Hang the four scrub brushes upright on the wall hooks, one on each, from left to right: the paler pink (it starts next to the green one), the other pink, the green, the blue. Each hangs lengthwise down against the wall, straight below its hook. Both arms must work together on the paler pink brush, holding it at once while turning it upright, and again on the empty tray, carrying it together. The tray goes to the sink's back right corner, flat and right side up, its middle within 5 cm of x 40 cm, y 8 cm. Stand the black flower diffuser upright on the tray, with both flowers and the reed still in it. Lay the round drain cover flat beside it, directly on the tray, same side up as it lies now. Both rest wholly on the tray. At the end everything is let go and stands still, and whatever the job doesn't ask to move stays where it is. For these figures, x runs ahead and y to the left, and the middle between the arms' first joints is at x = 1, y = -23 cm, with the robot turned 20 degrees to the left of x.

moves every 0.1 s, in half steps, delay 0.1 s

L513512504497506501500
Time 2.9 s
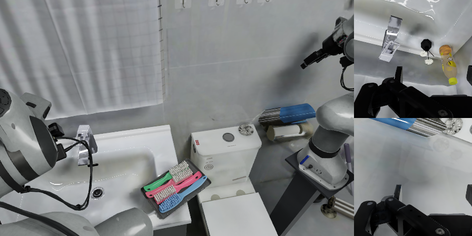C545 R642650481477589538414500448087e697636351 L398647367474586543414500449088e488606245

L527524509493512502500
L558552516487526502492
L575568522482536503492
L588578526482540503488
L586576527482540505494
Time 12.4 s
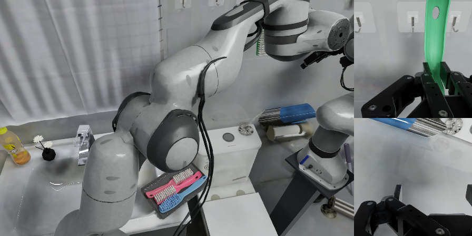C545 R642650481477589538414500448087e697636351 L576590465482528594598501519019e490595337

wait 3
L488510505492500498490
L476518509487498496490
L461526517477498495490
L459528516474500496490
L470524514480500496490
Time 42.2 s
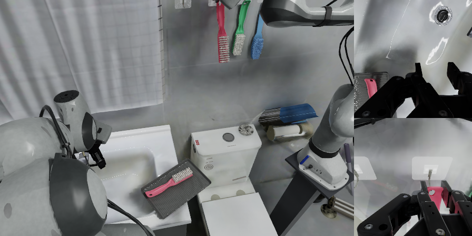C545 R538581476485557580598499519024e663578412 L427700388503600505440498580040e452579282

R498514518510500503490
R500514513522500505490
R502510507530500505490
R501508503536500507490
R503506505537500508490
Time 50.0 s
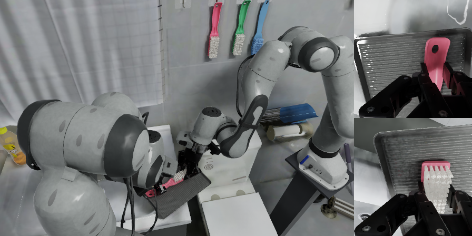C545 R508735397472594481555499416031e606600431 L480735380500600500446500584026e462579315

R501436498 L503438499
R501472498 L503472499
R500492500 L503494499
L503504499
hold
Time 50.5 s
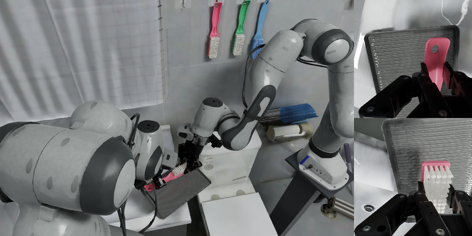C545 R508727397472594481555499416031e612594431 L480727379500600500446500584026e459577302

hold
hold
R509484499500508500490 L506486506500508500490
R518470495500516500490 L509470511500518500490
R533438489501532503490 L519440521499532502490
R540422486503542503490 L523422526499540502490
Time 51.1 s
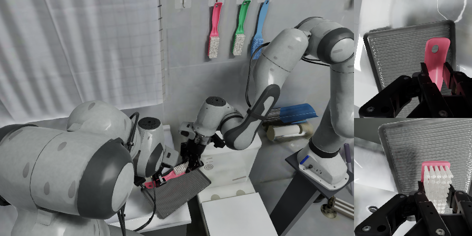C545 R511721396470594484544499410031e618590427 L482721382500600500457500590026e458577299

R541412490504544506490 L526410536501544504490
R537414495506542508490 L527408540504542508490
R527418507510540516490 L522406549508540515490
R525422512513540519490 L523404553511538518490
R515428526517536524490 L518404560514534523490
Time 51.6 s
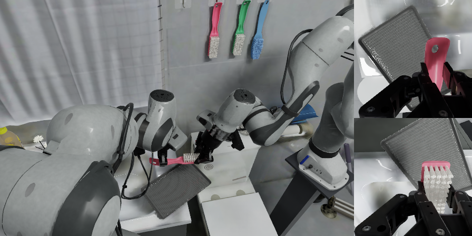C545 R520700395458591503507506400031e639580418 L487697394492599507494492600026e456578290

R511432533521534528490 L517406564517530526490
R506438540522530530490 L515406564520528529490
R505440544524528531490 L517408564522526530490
R502442547524528531490 L518408562522524530490
R500442546524528531490 L518410562522524530490
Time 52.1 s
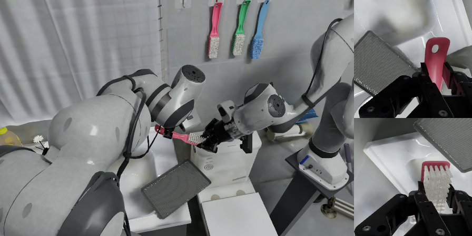C545 R522684404442575532477522405031e653578415 L492672410472591530525477594026e459578289

R499442548524528531490 L520410561522524530490
R499440550524528531490 L521410559522524530490
R496440551524526531490 L522410557522524530490
R496440551522526530490 L523412558522524530490
R494438553522526530490 L524412556520524529490
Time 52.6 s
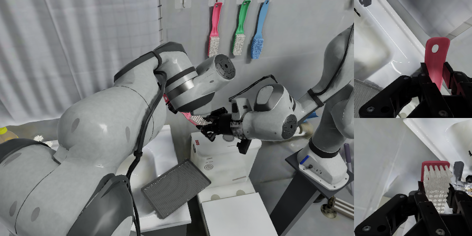C545 R522669417436549559448530420031e658578412 L498648426460573555553470579026e462578290

R494438553522528530490 L524412556522526530490
R493436554524528531490 L525412554522526530490
R492438556524528531490 L525416552522524530490
R492434558523526533490 L526416550522524530490
R492434558524526531490 L526416550522524530490
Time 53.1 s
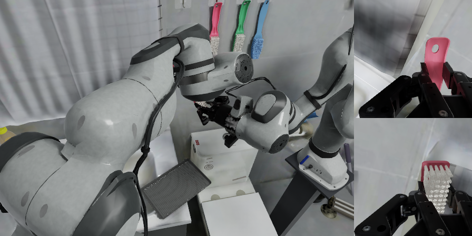C545 R521653430444518581423527441031e653578412 L505625439459549577577474558026e464578292

R492432558522528530490 L527418546522526530490
R492430558521528532490 L529418547522526530490
R491430560522528530490 L527420546522526530490
R493430563524526531490 L528422545522524528490
R493430561522526530490 L526426542521524528490
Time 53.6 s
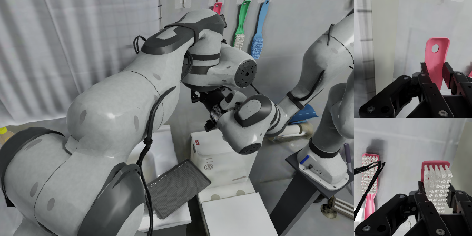C545 R519635445465488593407513466031e640580414 L514603451470522593594488533026e465578295

R494430559522526530490 L527428540521524528490
R495448542514520521490 L517450531515518519490
R497466528510512514490 L510468520510510514490
R501482511504504508490 L504486508504504506490
R501488503 L501494503
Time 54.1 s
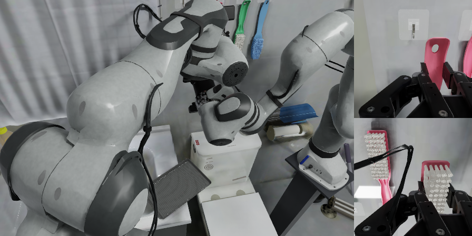C545 R518624455482473595402501481031e630583418 L518591457481507598598500519025e465577298

R501498498 L497502503
L497502503
L497502503
L497502503
R501496498 L497500503
R501496498
R501496498
L497502501
L497502501
L496502501
L496502501
R501498498502500501523 L496502501
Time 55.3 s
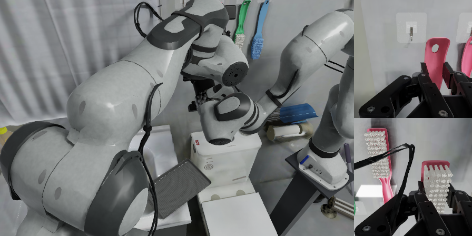C545 R518624455482473595402500481031e630583418 L519591457481507598598500519025e465577298

R501498498502500501523 L496502501
R501498498500500500523 L495502503
R500504500499500497517
R501520484499500497508 L504496499
R503532465 L507496498
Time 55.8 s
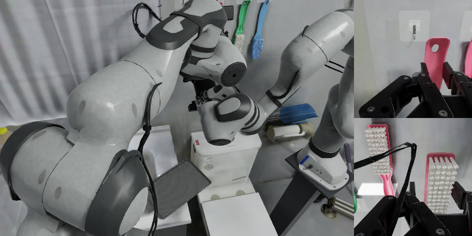C545 R518623453482472594402500481054e629584417 L517592457481507598598500519025e465577298

R511562440489496494500 L507496498
R511582432478494491500 L507496498
R508590448464490487495 L499492504490500499490
R501592471457488484495 L491490510478500495490
R498590487452484485493 L479486519463500492490
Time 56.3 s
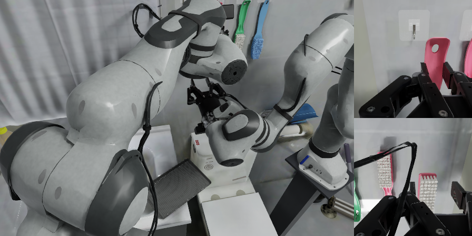C545 R520642439474494596403503474049e630584415 L516591458480514597598500520025e465577300

R502588482452484485500 L474486523457500490490
R503592476455484483494 L478486524455500490490
R501592477453486483500 L478484522457500490490
R498592479453486483495 L488494519470502495490
R499588477453484483500 L495498517482502496490
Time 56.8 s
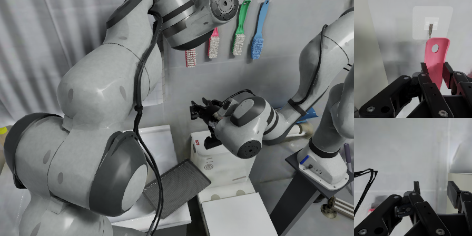C545 R520665432464537586408502461042e639580414 L509588464482548586598500520025e464578306

R502590475455484483495 L500510515494500498490
R503590476455484483500 L502510513
R502588473452484485494 L501510515
R502586473452484485500 L501510517
R502586473452484485493 L498510518508502501490
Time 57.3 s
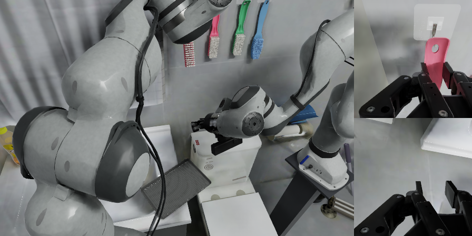C545 R521687425462572558414496449033e642580417 L508592468482551584598499521025e464578310

R502588469452486485500 L498510518516502503490
R499586470452486485494 L499512516528500505490
R501584471454484485500 L500508515536500507490
R501584471452484485495 L500504513539500508490
R499584470452486485500 L498504514540500506490
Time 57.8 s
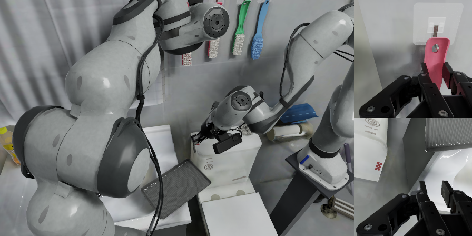C545 R522710417469593519420486442026e633583424 L507594473481529594598500520025e464578311

R496578472454486485495 L500500515534500505490
R497574470456486488500 L503502511528502505490
R494550479467490492500 L502498507514500502490
R491532489476494497500
R493508496489498501500
